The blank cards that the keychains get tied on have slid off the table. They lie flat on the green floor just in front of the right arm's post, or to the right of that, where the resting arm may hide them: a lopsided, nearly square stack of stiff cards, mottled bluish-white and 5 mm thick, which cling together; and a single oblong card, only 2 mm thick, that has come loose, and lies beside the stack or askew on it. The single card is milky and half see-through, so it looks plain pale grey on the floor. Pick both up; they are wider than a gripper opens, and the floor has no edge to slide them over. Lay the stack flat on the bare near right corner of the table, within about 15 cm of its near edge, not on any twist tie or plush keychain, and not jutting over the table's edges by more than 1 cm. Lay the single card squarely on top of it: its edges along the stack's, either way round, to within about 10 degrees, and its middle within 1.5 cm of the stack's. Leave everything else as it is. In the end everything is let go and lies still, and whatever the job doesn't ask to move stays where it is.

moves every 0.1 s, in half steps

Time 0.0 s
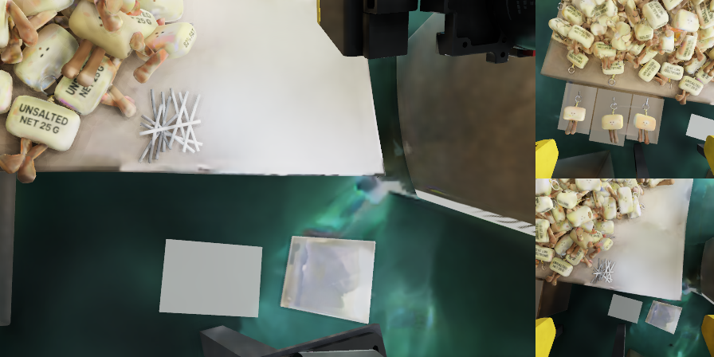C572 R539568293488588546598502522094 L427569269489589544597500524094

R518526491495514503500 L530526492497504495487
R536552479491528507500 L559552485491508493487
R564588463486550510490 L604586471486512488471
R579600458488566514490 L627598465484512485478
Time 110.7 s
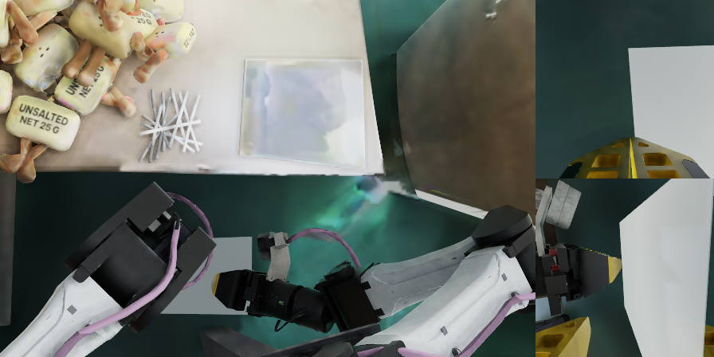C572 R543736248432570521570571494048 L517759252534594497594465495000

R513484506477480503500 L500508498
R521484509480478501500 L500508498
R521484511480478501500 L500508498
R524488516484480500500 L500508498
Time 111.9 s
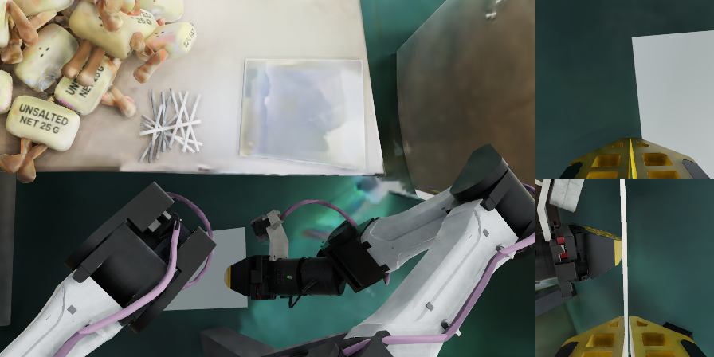C572 R545734250428570498570572497001 L517759252534594497594465495000

R507494505 L500508498
R504498503 L500508498
L500508498
L500508498
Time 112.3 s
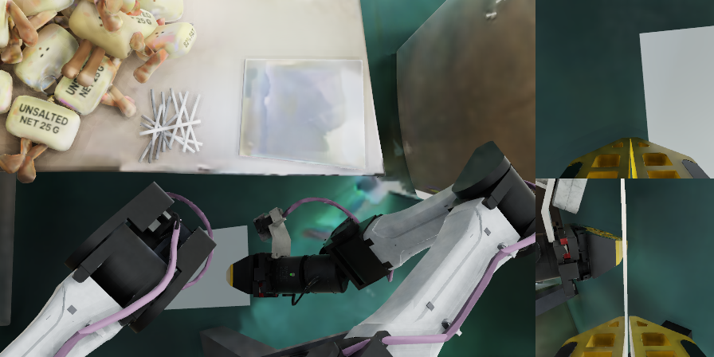C572 R546733251428569498569572497001 L517759252534594497594465495000

L500508498
L500508498
L500508498
L500508498
L500508498
L500508498
L500508498
L500508498
L500508498
L500508498
L500508498
R531486499 L494490497
R563470500 L486472498
R599432499503502492499 L477444492
R624404499504502484499 L480414501
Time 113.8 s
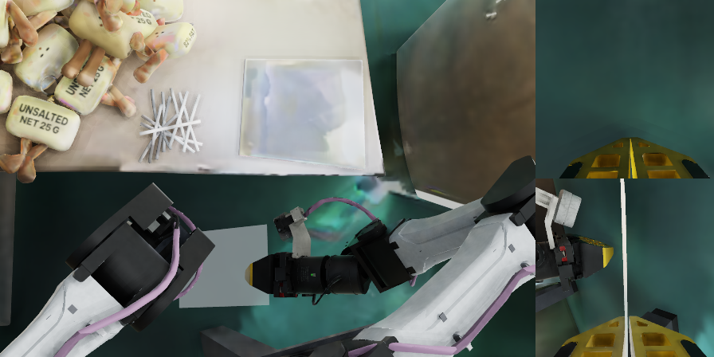C572 R556727252429571500571571496002 L510757245529595492595470496000

R616372494505500481499 L502388527509502493500
R599360487505498483499 L524378552516502486500
R563350483502498488499 L535396562519502485500
R539344484499498492499 L532418556517504484500
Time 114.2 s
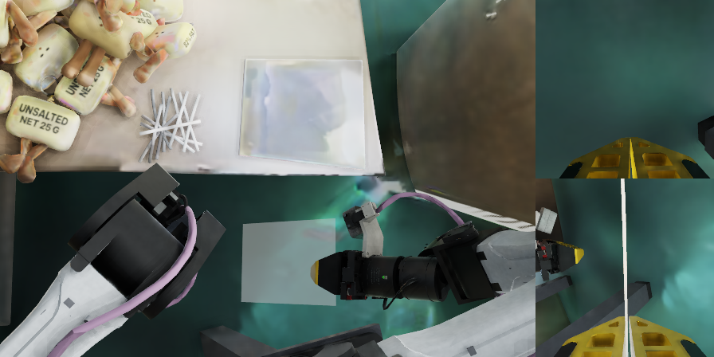C572 R573703252438579505579562498002 L509743246530595494595470496000

R519336485 L522450540512504490500
R512332488498498498499 L514468526507504493500
R508330489 L516476525507504493500
R504328488498502502499 L520476527507502493500
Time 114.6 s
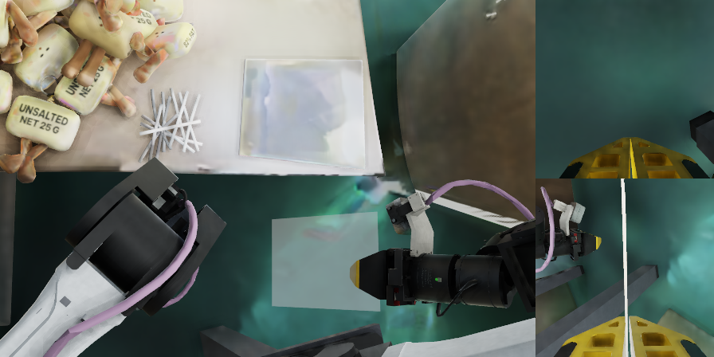C572 R577676252442581505582558500002 L508741246531595495595469495000

R500328490 L520476527507502493500
R493326491495504505499 L520478527507502493500
R483336520495502509499 L518480525507502493500
R480344550495502509499 L517484523505502495500
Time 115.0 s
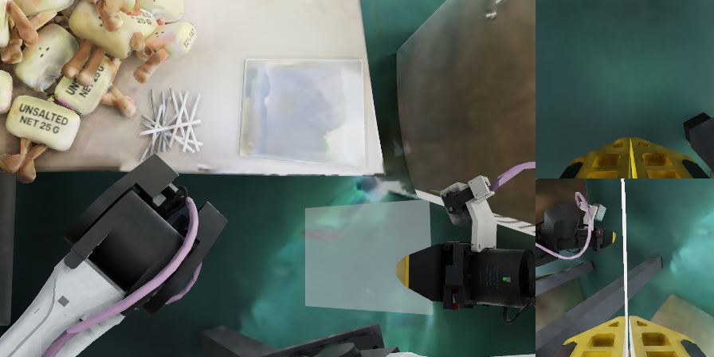C572 R579652253445583506583555501002 L510739248532595496595468494000

R468388600494504511499 L510492512
R451428634494508515499 L504498503
R434474654495514519499 L499502496
R431504659495518521499 L499502496
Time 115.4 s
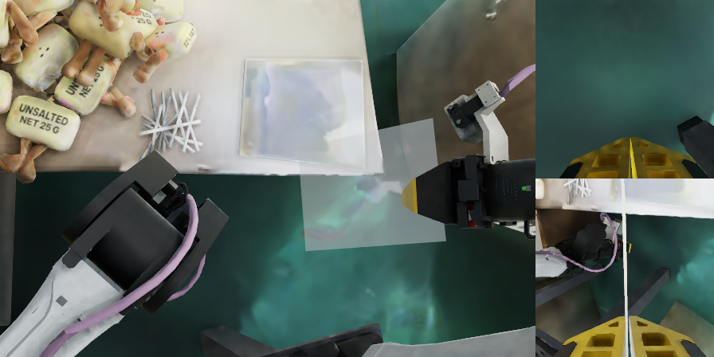C572 R572637274442582501581558506002 L511738250533594497594466493000

R435532662494520525498 L499502496
R444548669496522524499 L499502496
R468552645501522518499 L498502498
R484548615506520515499 L498502498
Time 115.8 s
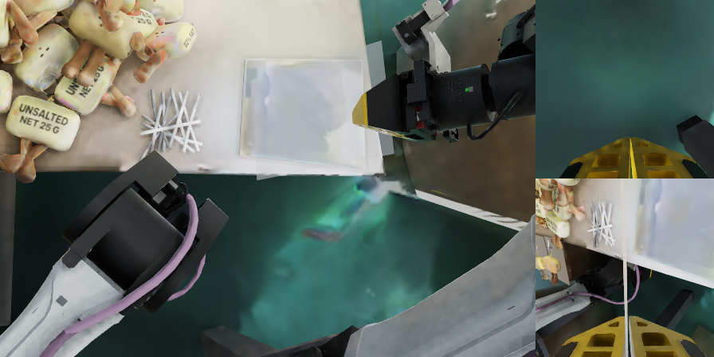C572 R561643296434575498575566501001 L511738250534594497594466493000

R497530570506518511499 L496502497
R507518544505514507499 L496502497
R508512530506512503499
R510512526506510501499
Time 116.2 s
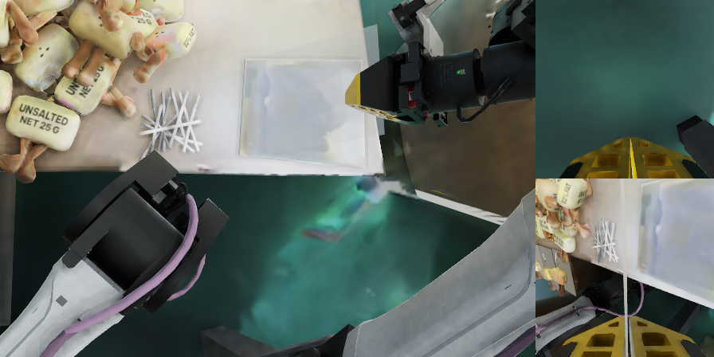C572 R561644300431573501573569498002 L511738250534594497594466493000

R509514522506508501499
R509514522506508501499
R507512519506506501499
R506510515
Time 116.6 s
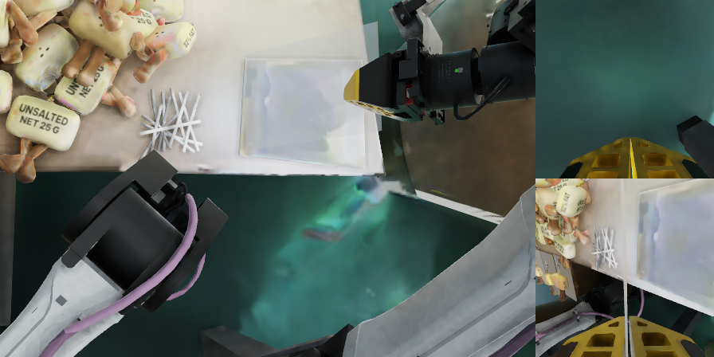C572 R561646302431572504572569498002 L511738250534594497594466493000

R505504509
R503500505
hold
hold
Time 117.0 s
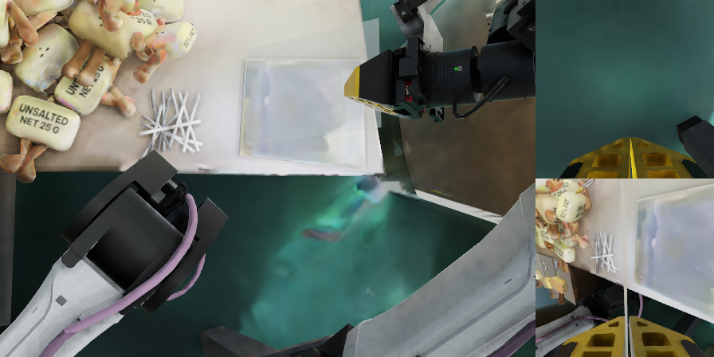C572 R562646303431572505572569498002 L511738250534594497594466493000

hold
R500514498
R498526500502498502499
R498532500
R500532498
R500524498
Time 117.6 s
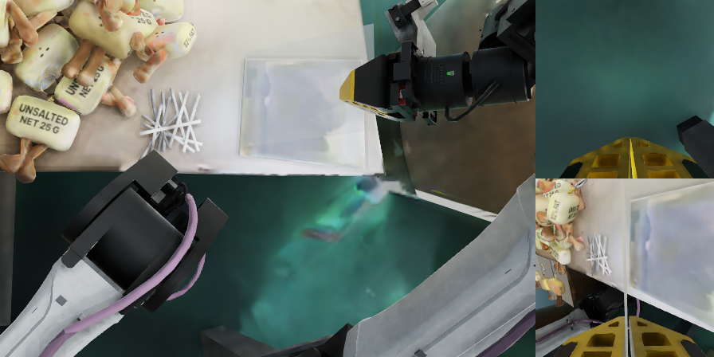C572 R562650303430572505572570497002 L511738250534594497594466493000

R500516498
R498510498502498502515
R497506495502498502515
R497506495502498502511
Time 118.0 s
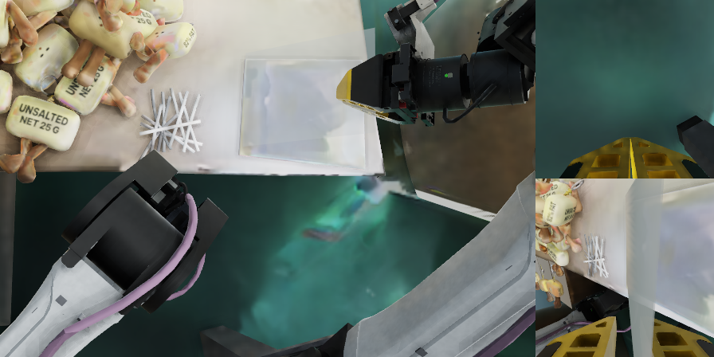C572 R562652304430571506571570498015 L511738250534594497594466493000

R497504495
R497504495
R495504493
R503508492496498499514
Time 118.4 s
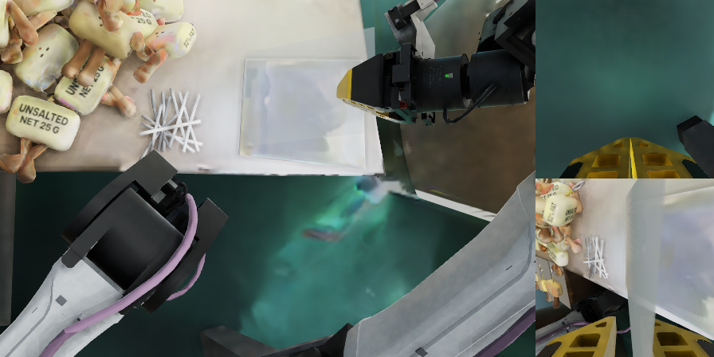C572 R562652304430571506571570499018 L511738250534594497594466493000

R509512491494498497514
R524526491493496495518
R540538492493494491511
R550550493494492487506
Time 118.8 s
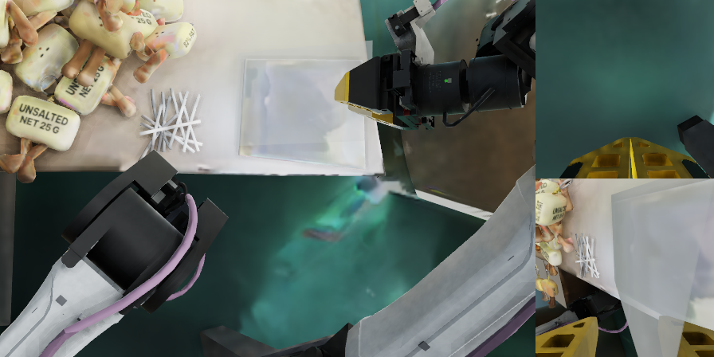C572 R565656304430572505572570498039 L511738250534594497594466493000

R550554492494492487500
R546556493494492487500
R543556497494492487500
R537550498496492487500
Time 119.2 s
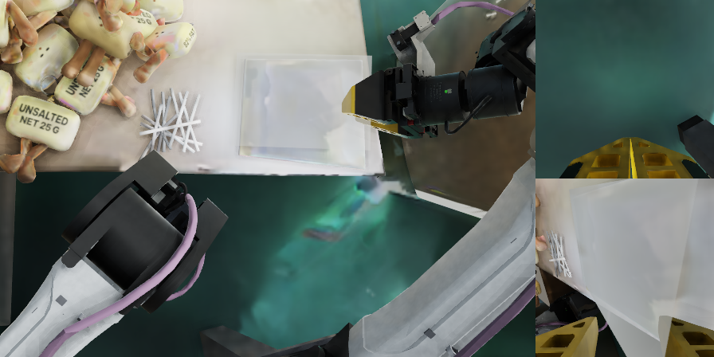C572 R571665303432574502574568498039 L511738250534594497594466493000

R531544497496492487500
R525532496498494490500
R523524495497494491500
R525516496497496493500
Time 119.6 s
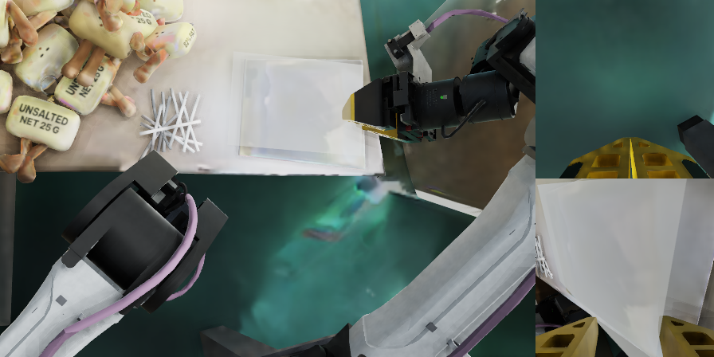C572 R574670302434575500575566499039 L511738250534594497594466493000

R529512496497496493500
R529506494497496495500
R526502492495496495500
R528500492494498497500
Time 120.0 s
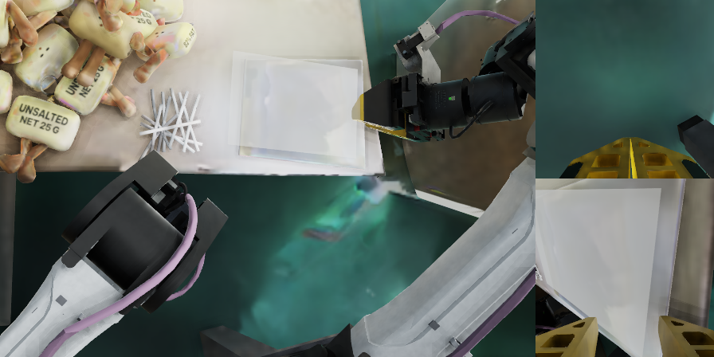C572 R578672303435576502576565500039 L511738250534594497594466493000

R530498492494498497500
R528484490493498495500
R524468488493496495500
R512432488492496489511
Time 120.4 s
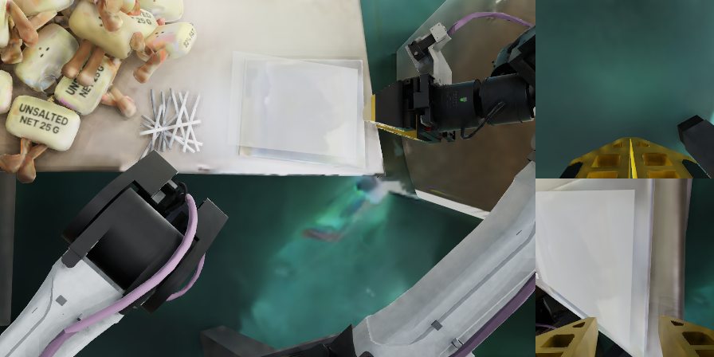C572 R581671303435576502576565499041 L511738250534594497594466493000

R507398491493496483511
R501364496496498475516
R494346499497498469510
R490386498495498477506
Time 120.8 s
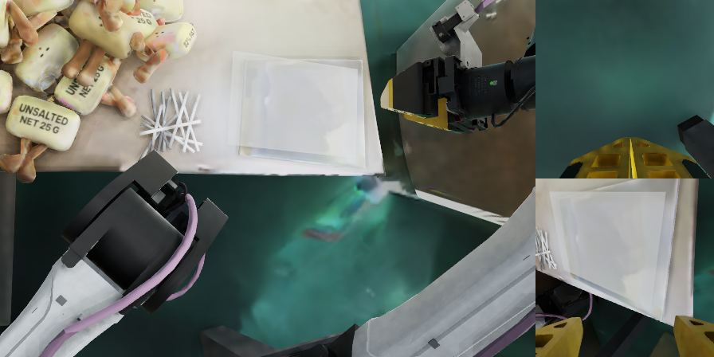C572 R582654304443582503582557501059 L511738250534594497594466493000

R491436493492500487500
R494480485489502494500
R497494481486502496500
R498494484488500496500
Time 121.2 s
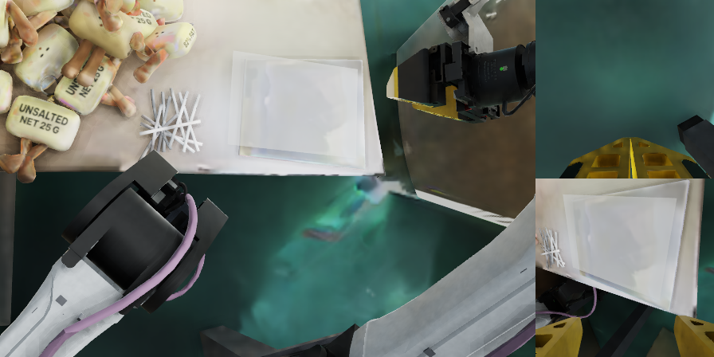C572 R581650304446584502584554501059 L511738250533594497594466493000

R500494486491500495500
R500492490492500497500
R501492494
R500492498
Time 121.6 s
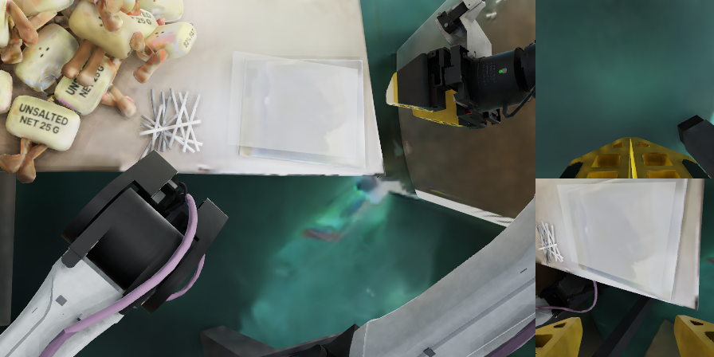C572 R581650302446584498584554498059 L511738250533594497594466493000

R500492502
R501492504
R501492506
R501492506
R501494506
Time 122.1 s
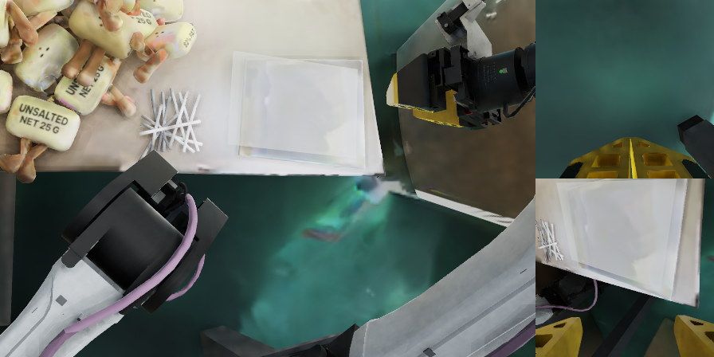C572 R581649302447585498585553498059 L511738250533594497594466493000

R501494504
R501498504
hold
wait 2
R472508508502500484500
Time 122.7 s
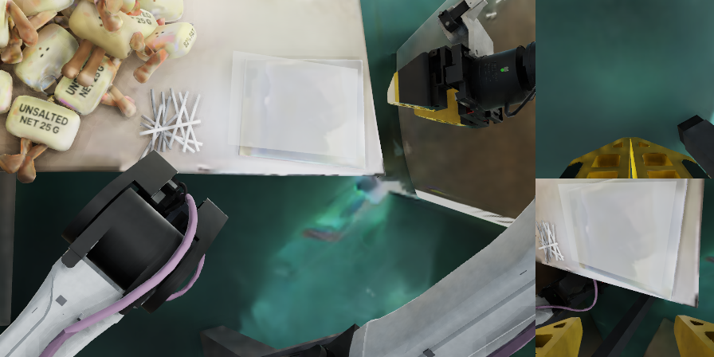C572 R581649302447585498585553498059 L511738250533594497594466493000

R446518512503500470500
R448516510503500470500
R452522521504504462500
R459534528505508454500
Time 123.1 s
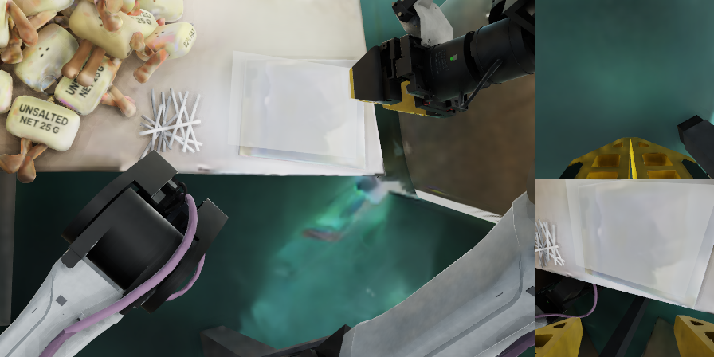C572 R568649302459591496591541502059 L511738250533594497594466493000

R473534516502510462500
R464532523504508458500
R461532528507510455500
R475528518506512460500
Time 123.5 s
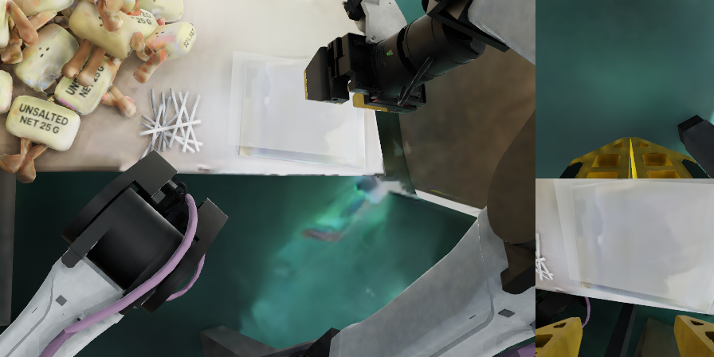C572 R558653303477597495597523503059 L511738250533594497594466493000

R464528523506510458500
R462530526507512455500
R475528520506512460500
R462530521506512458500
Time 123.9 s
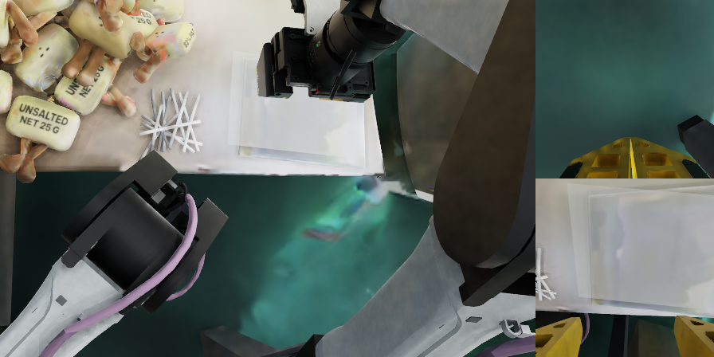C572 R548656305495600496600505504059 L511738250533594497594466493000

R462536521507514457500
R473536516506514460500
R476558509503512468500
R493572505502514476500
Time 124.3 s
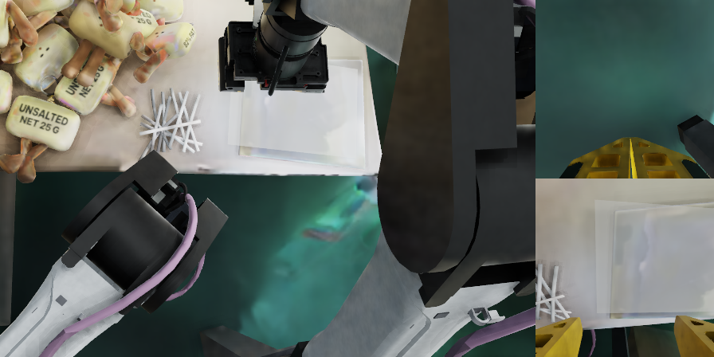C572 R540658307509600499600491504059 L511738250533594497594466493000

R501576506501512478500
R501568508503510482500
R496554512504506484500
R502548512506506489500
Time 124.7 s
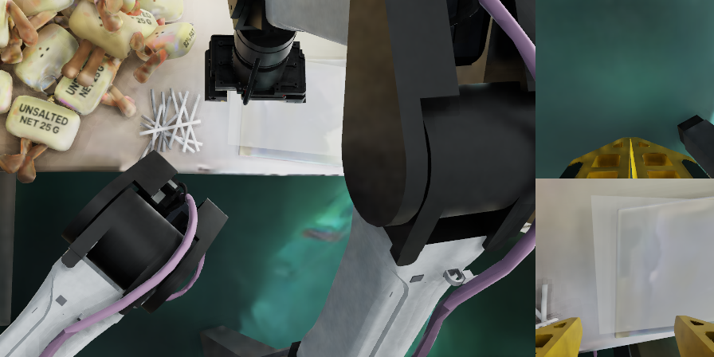C572 R538666306516599496599484501059 L511738250533594497594466493000

R508544513505506491500
R512542512505506493500
R511542510503504494500
R511536510503504494500
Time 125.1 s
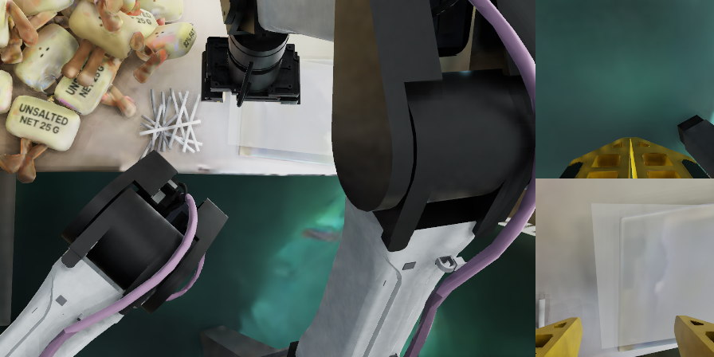C572 R538669307517598497599483500059 L511738250533594497594466493000

R511538508503504494500
R511538508503504494500
R511536506503502494500
R512534504501502494500
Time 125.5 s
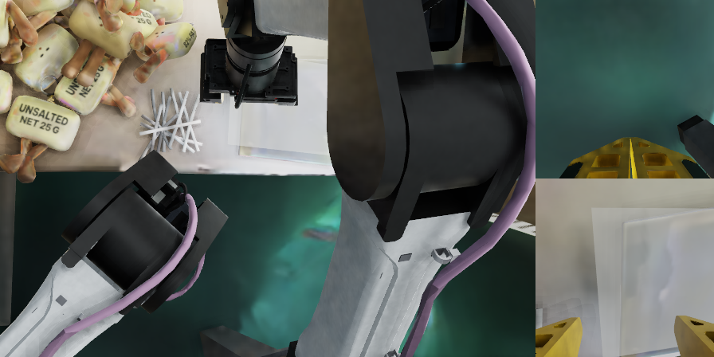C572 R538671308517599498599483499059 L511738250533594497594466493000

R512530504501502494500
R512528502501502494500
R512528502501502494500
R512526504501502494500
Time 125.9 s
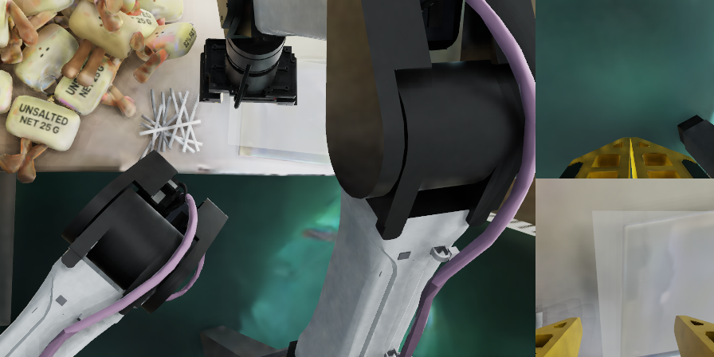C572 R538672308517598498599483499059 L511738250533594497594466493000

R512526502501502494500
R510522500
R508510503
R505502505
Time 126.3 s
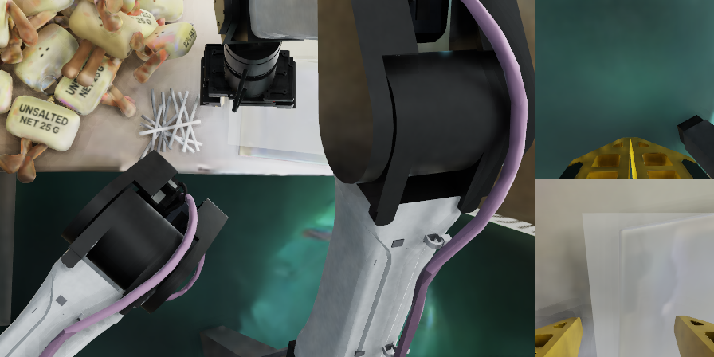C572 R539675308519598498598481499059 L511738250533594497594466493000

hold
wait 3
R505502497
R509502497
R513502496
